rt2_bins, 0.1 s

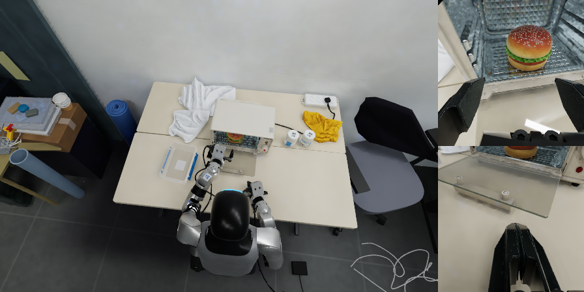R 277 -87 38, 85 37 -36, 40 -92 -1, 0. L 424 46 89, 92 -24 -33, -25 -97 0, 81. Camera -127 34 1131, 47 3 -88, 9 -100 2

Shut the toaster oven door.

0 136 127 122 128 130 128 255 121 147 134 128 129 129 2
